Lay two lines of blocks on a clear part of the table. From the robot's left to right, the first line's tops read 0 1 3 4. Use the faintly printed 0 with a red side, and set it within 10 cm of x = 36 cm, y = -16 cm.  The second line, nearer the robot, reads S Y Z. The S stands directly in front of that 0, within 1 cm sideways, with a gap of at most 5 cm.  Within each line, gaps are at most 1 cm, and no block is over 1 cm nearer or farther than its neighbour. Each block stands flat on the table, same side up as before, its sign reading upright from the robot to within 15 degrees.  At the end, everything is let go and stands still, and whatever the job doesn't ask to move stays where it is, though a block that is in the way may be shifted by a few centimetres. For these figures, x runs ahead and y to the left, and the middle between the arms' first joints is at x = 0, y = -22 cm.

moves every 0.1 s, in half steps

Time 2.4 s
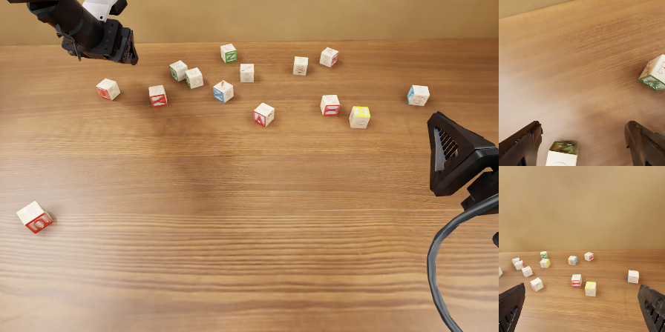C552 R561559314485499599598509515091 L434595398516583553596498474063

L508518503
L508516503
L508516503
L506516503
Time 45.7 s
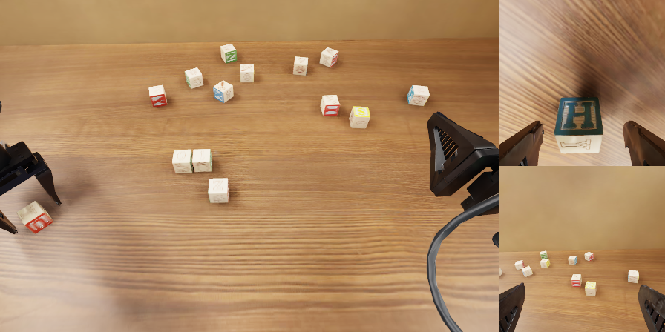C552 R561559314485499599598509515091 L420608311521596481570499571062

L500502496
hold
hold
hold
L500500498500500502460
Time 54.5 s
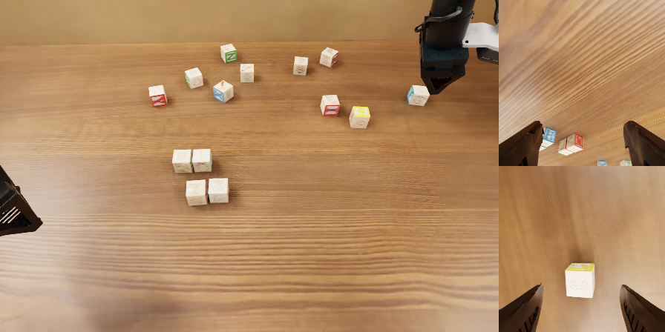C552 R591596379529595512478518404062 L430587301519597517427503568062

hold
hold
hold
R495504514502496498500
R492512523502490498500
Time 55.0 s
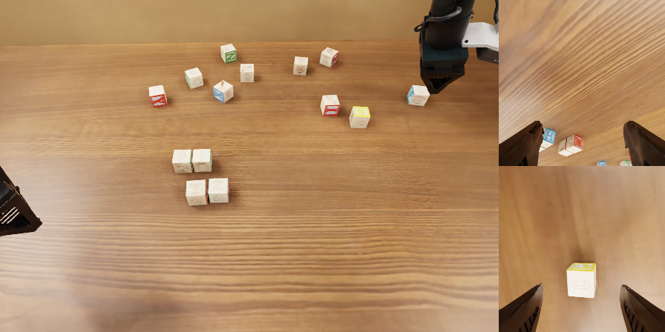C552 R591597380529595512478519404062 L430587301519597517427502568062

R492540521500490498500
R494562519498492500500
R499558508496494500500
R500554498494496499500
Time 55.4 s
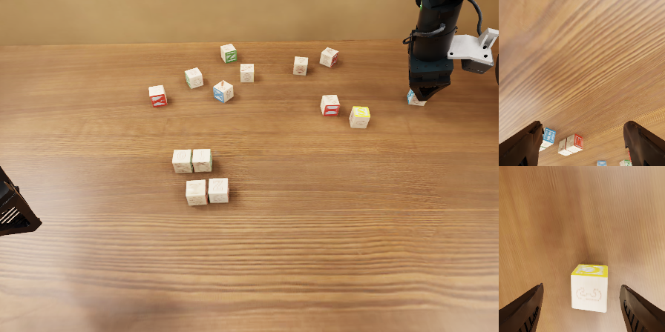C552 R590605383529595514480520404062 L430587301519597517427502568062

R500534496
R500516498
R500506498
R500506500
R500506498
R500506500
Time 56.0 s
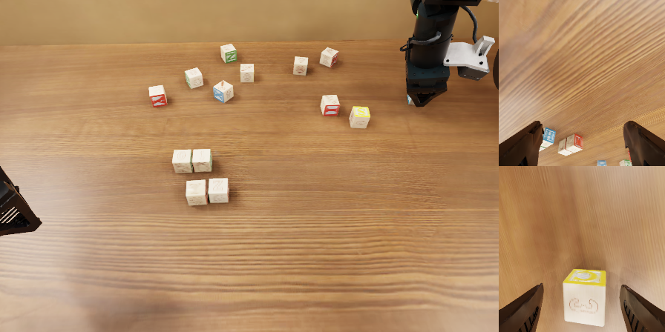C552 R590607383529595514481520404062 L430587301519597517427502568062

R500506500
R500506500
R500502500
hold
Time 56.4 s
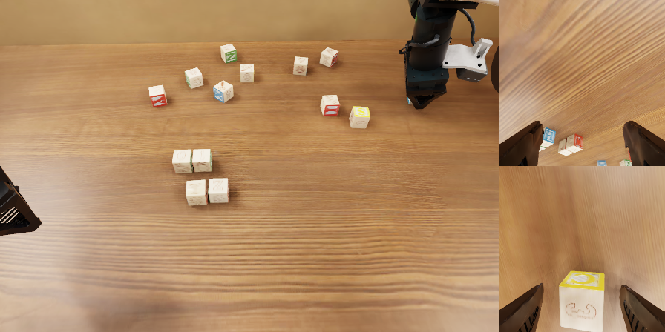C552 R590608383529595513482518403062 L430587301519597517427502569062

R500496502
R500496502
R500496502
R500496502
R500496502
R500496502
R500496502
R500496502
R500496502
R500496502
R500496502
R500496502
R500496502
R500496502
R500496502
R500496502502500500460
R500498500500500500460
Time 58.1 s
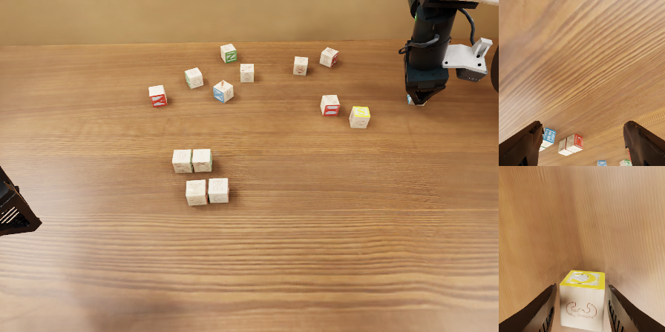C552 R590608383529595513482518403035 L430587301519597517427502569062

R500498500500500500477
R500498500500500500489
R500492502502500500489
R500488502502500500489
R499460508504498500490
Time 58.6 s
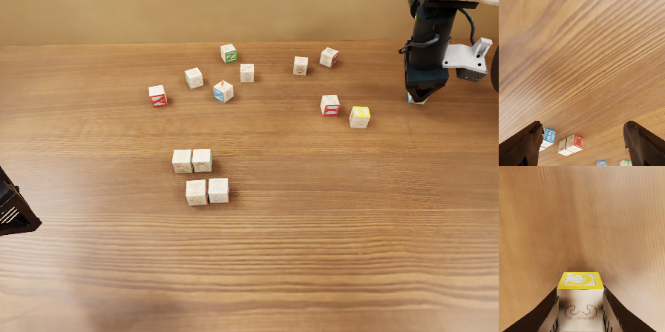C552 R590608383529595513482518403029 L430587301519597517427502569062

R499432514508496501490
R479396512510480505490
R460372502507464509490
R429384484499438512490
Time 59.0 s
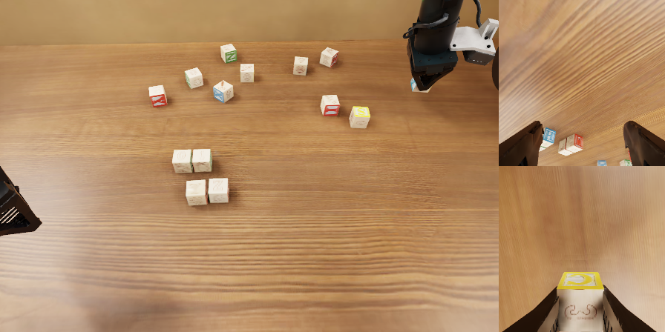C552 R587598382526596513491516402029 L430587301519597517427502569062

R410398480499418512490
R397434465493404509490
R393474450485396506490
R393494448483392504490
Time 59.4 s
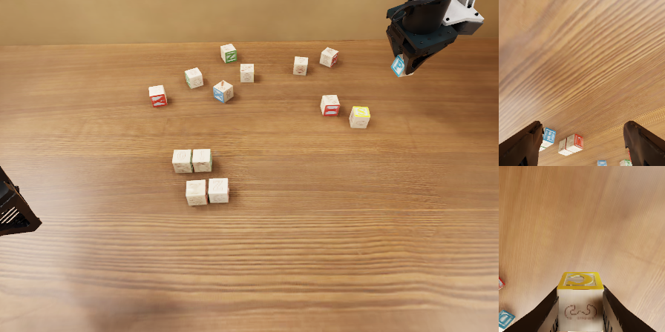C552 R572589378515597519535512407029 L430587301519597517427502569062

R395494447485390504490
R397486449489388505490
R397478451493388505490
R397476451497388506490
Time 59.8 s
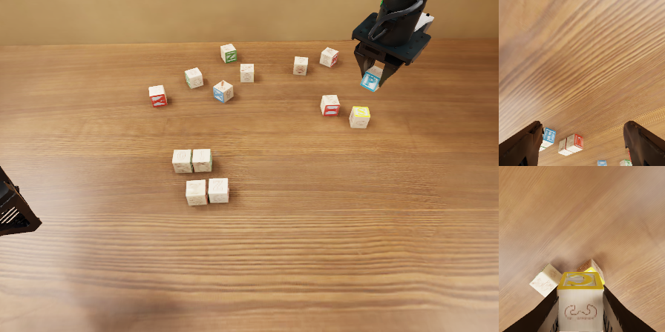C552 R556590370505599515578506438029 L430587301519597517427502569062

R395480449499388506490
R397482443497388508490
R398484439497388510490
R400484433495388512490
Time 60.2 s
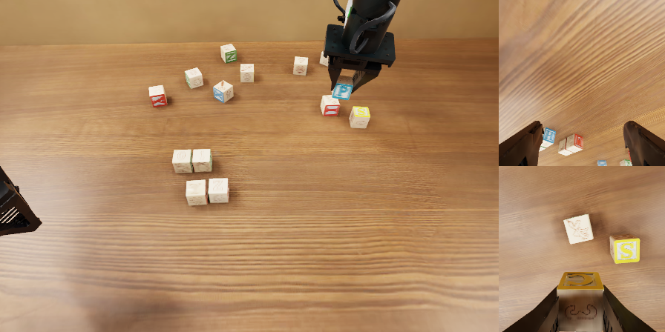C552 R540589363496599512599506488029 L430587301519597517427502569062

R403486423493388511490
R403482427497388512490
R400478435502388516490
R397492445504388519490
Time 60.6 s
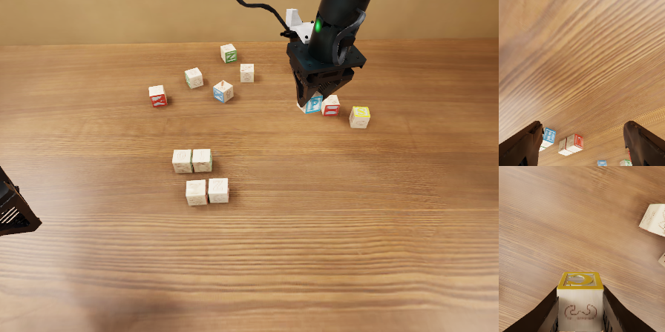C552 R524589354488599505590509543029 L430587301519597517427502569062

R395506451502388520490
R394504453504388521490
R392500454506388523490
R394504453506390523490
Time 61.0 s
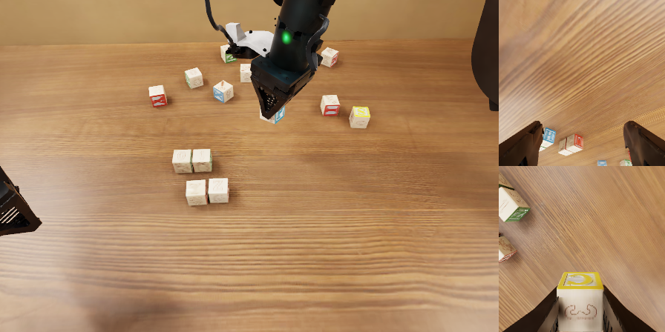C552 R508589348480598499553512584029 L430587301519597517427502569062

R397506449505392525490
R407514452504406523490
R416522455502416522490
R432522475502442520490
